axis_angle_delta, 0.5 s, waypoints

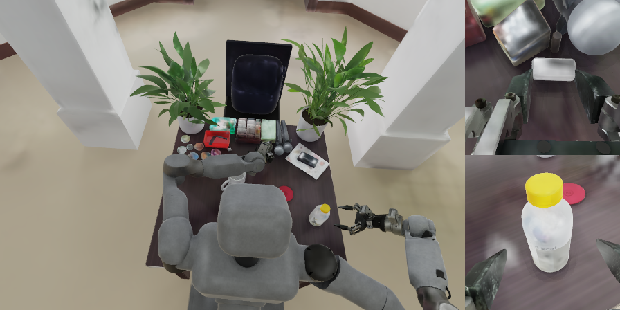R 262 -413 138, 28 77 -57, 94 -34 0, 88. L 630 -117 32, 64 -31 -71, -43 -90 0, 40. Camera -155 40 1245, 53 3 -85, 8 -100 1

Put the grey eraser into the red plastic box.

right position: 0.0 0.0 0.0; gripper: 8.8
left position: -0.5 1.1 2.1; rotation: 0.39 0.34 0.86 0.7; gripper: 2.7
